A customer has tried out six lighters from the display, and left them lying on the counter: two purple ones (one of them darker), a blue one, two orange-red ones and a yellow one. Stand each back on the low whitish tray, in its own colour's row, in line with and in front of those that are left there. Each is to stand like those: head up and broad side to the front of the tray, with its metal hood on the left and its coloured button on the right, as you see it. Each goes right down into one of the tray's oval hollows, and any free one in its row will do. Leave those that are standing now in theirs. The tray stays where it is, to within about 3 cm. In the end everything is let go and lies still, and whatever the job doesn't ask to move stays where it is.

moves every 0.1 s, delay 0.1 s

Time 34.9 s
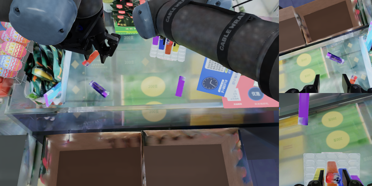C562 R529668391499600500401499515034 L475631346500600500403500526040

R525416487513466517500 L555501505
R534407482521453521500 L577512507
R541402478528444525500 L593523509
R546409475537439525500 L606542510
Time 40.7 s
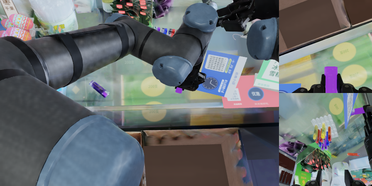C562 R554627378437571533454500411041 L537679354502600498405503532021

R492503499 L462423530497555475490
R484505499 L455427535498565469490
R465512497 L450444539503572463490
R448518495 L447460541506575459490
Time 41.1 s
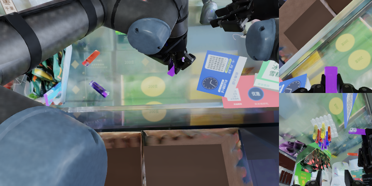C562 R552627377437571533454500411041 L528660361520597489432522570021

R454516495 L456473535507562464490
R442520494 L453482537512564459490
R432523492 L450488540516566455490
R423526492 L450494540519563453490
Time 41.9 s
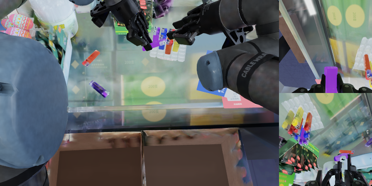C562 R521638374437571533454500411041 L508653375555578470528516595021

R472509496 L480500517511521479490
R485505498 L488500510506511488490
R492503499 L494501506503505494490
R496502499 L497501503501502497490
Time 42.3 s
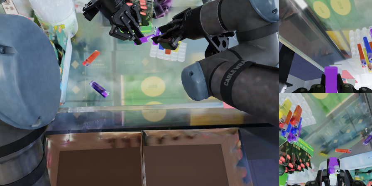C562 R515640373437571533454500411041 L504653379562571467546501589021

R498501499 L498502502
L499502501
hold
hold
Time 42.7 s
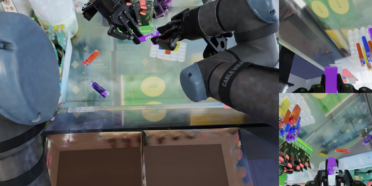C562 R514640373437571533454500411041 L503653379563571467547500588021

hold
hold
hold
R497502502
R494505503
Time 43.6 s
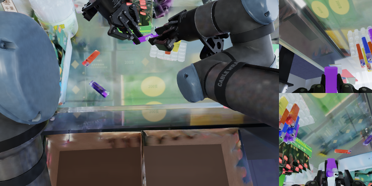C562 R511643374437571533454500411041 L503653379563571467546500589021

R488512507 L500499500
R492508505
R495504503500501500460
R497501502500501500460
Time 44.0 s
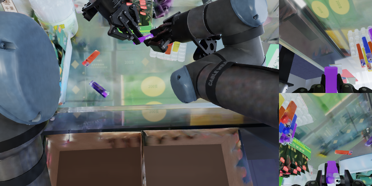C562 R509646375437571533454500411041 L503653379563571467546500589021

R498500501500500500460
hold
R500500501500500500472 L500499501500500500520
R500500500500500500478 L500499501500500500520
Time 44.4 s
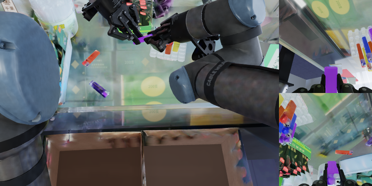C562 R508646376437571533453500411022 L503653379563571467546500589021

R501500501497502499478 L496495503500500500520
R501500502494504498478 L492491504500500500520
R504501506484513496490 L480485509497494507516
R506500510476521493490 L468480514495488513500
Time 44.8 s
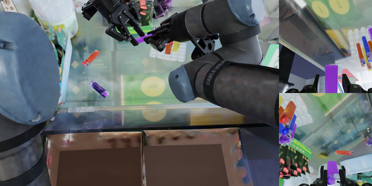C562 R508647376439573532451498413022 L502652379562571467546501589041

R509500516467534490490 L457482516491476524495
R511500520460543486490 L449486517488466533495
R514509523457553482490 L442494517487453541495
R515516524456560478490 L438501517487443547490
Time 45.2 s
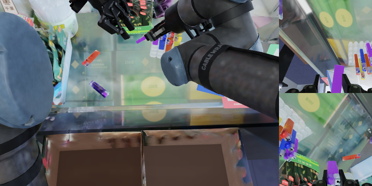C562 R510647381454586525428481433022 L492648383553580472526516595037

R516530524460563476490 L435517516490435548500
R516539524464563474490 L433531516494430548500
R515545523472556475490 L437547516499430544500
R513549522479549477490 L439558515503432540504
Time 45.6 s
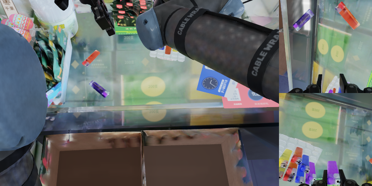C562 R513655387483598509402484485022 L476653386528595485466524591030

R510544517486534483490 L449564513506441533505
R507539512491523488490 L458566510507451526505
R505527507495513493490 L471557506506467517505
R503517503497507496490 L482548503504479510500
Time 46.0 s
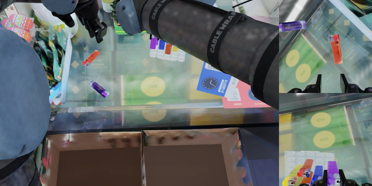C562 R515665391498600501401498514022 L464667389505600497424505565035

R502509501499503498490 L490533501503489506500
R501504500 L495521500501494503500
R501502500 L498512500501497501500
L499507500
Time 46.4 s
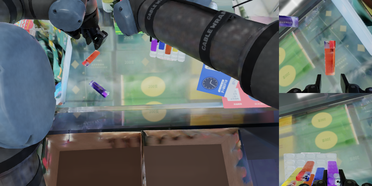C562 R516667392500600500401500516022 L462674390500600500418500558035

L500505500
L500504500
L500503499
hold
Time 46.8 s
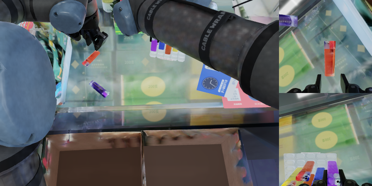C562 R516667392500600500401500516022 L462675390500600500418500557035

hold
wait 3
L500503501
L500507501
R501500502 L500516501
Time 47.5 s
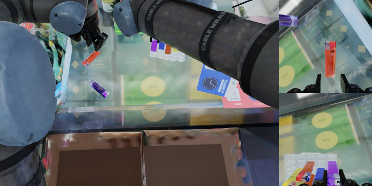C562 R516668392500600500401500516022 L462676389500600500418500557035

R501501502 L501523501
R500502503 L501527501
R500504504 L501529500500501500500
R500505504 L501524500
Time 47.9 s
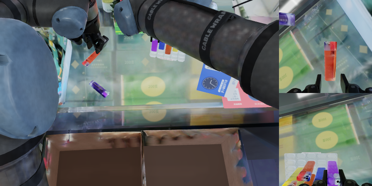C562 R516668392500600500401500516022 L462681390500600500418500557035

R500506504 L501518500
R500506503 L500512500
R499506503 L500508500
R499505502 L500505500
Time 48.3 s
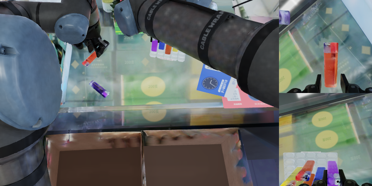C562 R516669393500600500401500516022 L462686390500600500418500558035

R499504501 L500503500
R499503501
R499502500
R499502500
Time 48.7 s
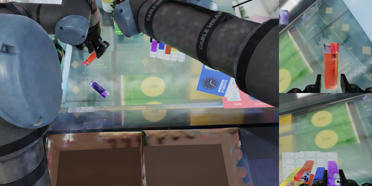C562 R516670393500600500401500516022 L462686390500600500419500558035

hold
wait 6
R500501500 L501499500500500501465
R500502500 L501499500500500501465
R500502500 L500499500500500501465
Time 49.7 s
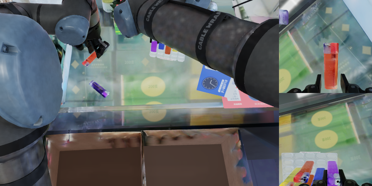C562 R516670393500600500401500516022 L462686390500600500419500558035

R500503500
R501502500499501500514 L500499501500500500478
R501502500499501500511 L500499501500500500479
R501496500499501500511 L500491501500500499479
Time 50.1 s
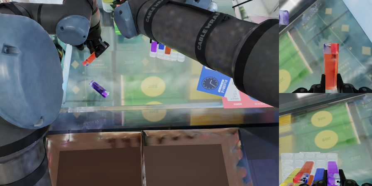C562 R516671393500600500401500517022 L462686390500600500419500558021

R501490501500500500511 L501483500500499499479
R500473501499501501509 L503465499501494498490
R500456500499502502500 L506447498502488497490
R500437499498505504500 L511433496503477494490
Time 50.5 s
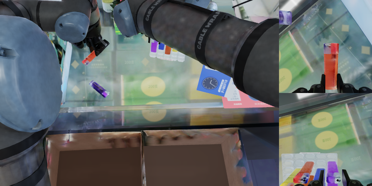C562 R516668393500600499401500517033 L463681390500600500417500556021

R500424497496508507500 L516423494504467491490
R499421496494512509500 L522426492504455487490
R499421494491515512500 L527430490504446484490
R498436492489519514507 L532448488502436480490
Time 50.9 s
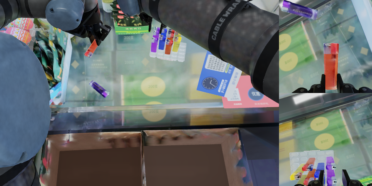C562 R515652392494600495403496524033 L467664389507600505405506530021

R498451491487521515507 L535466485500429476490
R497468490484523516507 L539480484497423472490
R497480490482524517507 L541489484494419469490
R497487490480525517500 L543494483489417465490
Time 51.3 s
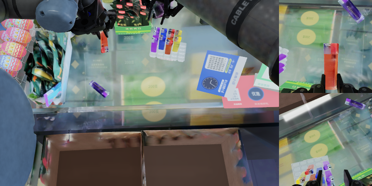C562 R514641389480597486410488542041 L476656385521597514407525471021

R497493490479525516500 L544496483486416462490
R497496490478525516500 L544497482482417459490
R497496490477524515500 L545498482479418457490
R497497490477522514500 L544498482476421455490
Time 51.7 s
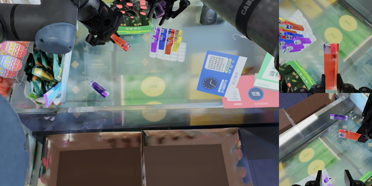C562 R513640387464590475422486562041 L485655382536590524453540422021

R497497490476521513500 L543498482474424454490
R497497491478519511500 L541498482473431455490
R497497492479517510500 L539497483472437456490
R498498494482514508500 L534498485475447461490
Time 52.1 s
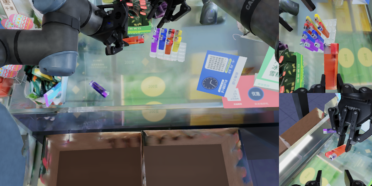C562 R512639384450579466435492576041 L494655379549581534515530406021

R499498495484511507500 L529499486477456466490
R500498497488508505500 L521500490483469475490
R500498498492506503500 L514500492488480483490
R501498500495504502500 L508500495493489489490
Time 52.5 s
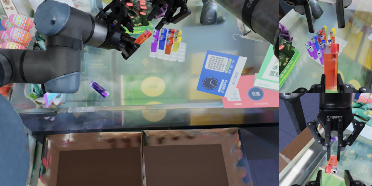C562 R512639383443572461442499582041 L501654377557572539552505415021

R501499500498502501500 L504501497496494494490
L502501498498497497490
L501501498
hold
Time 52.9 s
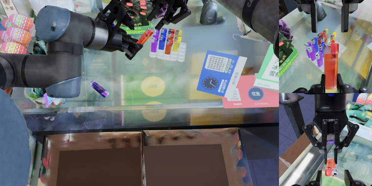C562 R512639383442571460444500583041 L502654376558571540556500417021

hold
hold
hold
hold
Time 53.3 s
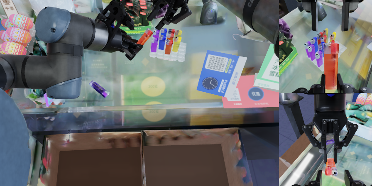C562 R512639383442571460444500583041 L502654376558571540556500417021

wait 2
R498503498
R496507496
R492513493
R488518490
R486518490
R486516490
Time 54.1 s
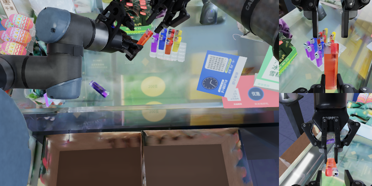C562 R510643381442571460444500583041 L502655375558571540556500417021

R489511493
R492506495
R495503497499500500460
R497500498499500500460
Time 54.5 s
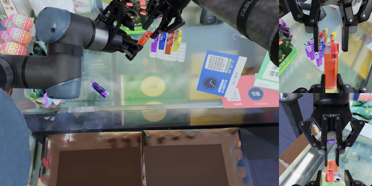C562 R508646379442571460444500583041 L502654376558571540556500417021

R498499499499500500460
hold
R500499500500500500472 L500500500500500500520
R500499501500500500477 L500500500500500500520
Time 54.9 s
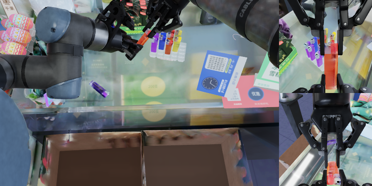C562 R508645379442571460444500583024 L502654376558571540556500417021

R502500501503498499477 L496496498500501500520
R504500501506496498477 L492492495500501500520
R512501503515489494490 L480485488502506507516
R520501506524482490490 L470481481504512514500
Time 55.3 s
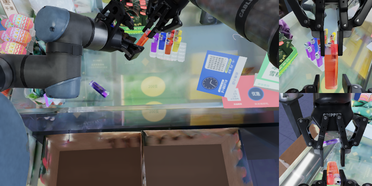C562 R508646379443572461442499582024 L501653375558571540556501417041

R529509507533473484490 L460484475506523525500
R536516509540465479490 L453488471507533535500
R541528511542459474490 L447497468507545542500
R544538513542455471490 L443504467506554548500
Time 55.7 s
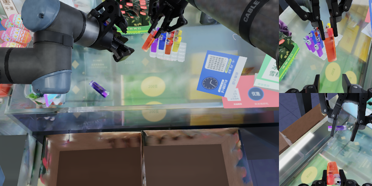C562 R515649380462588472424487564024 L492649369548581533536515408040

R542545515537456471490 L442520466502561548500
R539549516531459471490 L441534465499565548500
R530546514522469477490 L445548467494564543500
R522542512515478483490 L448559469491561538500
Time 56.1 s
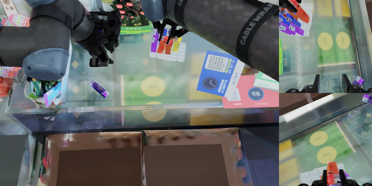C562 R524660383491599492405493529024 L478655361524596516480521404040

R514530509509487490490 L459562475490549529500
R508522506505492494490 L468562481491539522500
R505513503502496497490 L479550487493525514500
R503507502 L487539492495515508500
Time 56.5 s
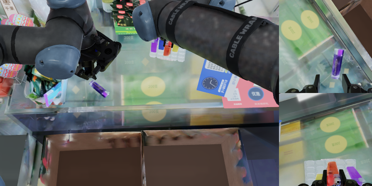C562 R527667385499600499402499519024 L468669356503600503442504419040

R502504501 L493526495497508504500
R502503501 L497516497498504502500
R502502501 L499509498
L500506498
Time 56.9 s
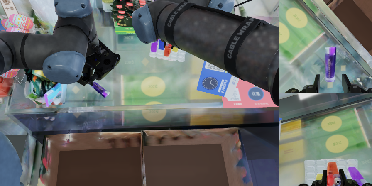C562 R527667386500600500402500518024 L467674355500600500436500423040

L500504498
L500503498
L500502498
L500502499
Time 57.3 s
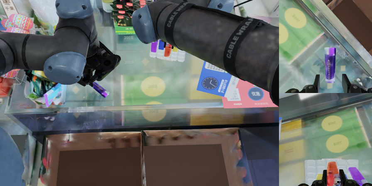C562 R528668386500600500402500517024 L467675355500600500436500423040

hold
hold
hold
hold
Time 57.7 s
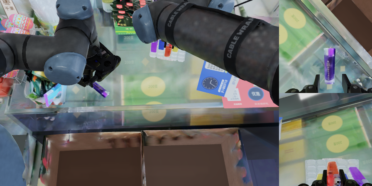C562 R528668386500600499402500518024 L467676355500600500436500423040

hold
L500503500
R499499499 L500508500
R499500499 L499516501
R500501499501499500490 L499524501
R500502500 L499528501
R500504500 L499530501
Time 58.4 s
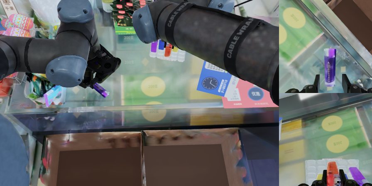C562 R528668385500600500402500518024 L467680355500600500436500423040

R500505501 L499525500
R500506502 L499519500
R500507502 L500513500
R500508501 L500508500
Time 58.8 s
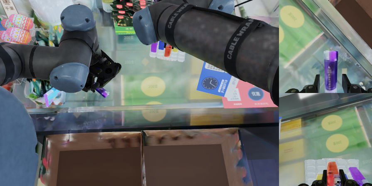C562 R528668386500600500401500517024 L467685355500600500436500423040

R500507501 L500504500
R500506500 L500502500
R500505500
R501504499
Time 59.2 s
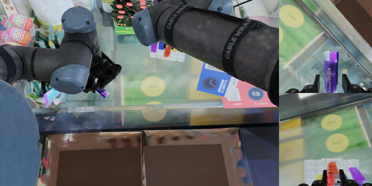C562 R528669386500600500401500517024 L467686355500600500436500423040

R501503499
R501503499
R500503500
hold
hold
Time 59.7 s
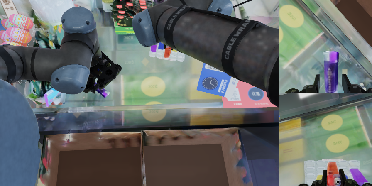C562 R528670386500600500401500517024 L467686355500600500436500423040

hold
hold
hold
hold
R500500500 L500500500500500500460
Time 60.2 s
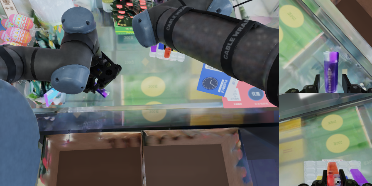C562 R528671386500600500401500517024 L467686355500600500436500423040

L500500500500500500460
R500502500 L500500500500500500460
R500502500
R500503500500500500514 L500500500500500500473
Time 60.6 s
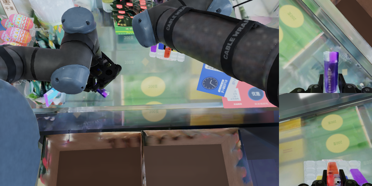C562 R528671386500600500401500517024 L467686355500600500436500423022

R500503499500500500510 L500500500500500500479
R500497499500500500510 L500491500500500500479
R500492499500500500510 L500483500500500499479
R498474499498504502507 L508463505503492495490
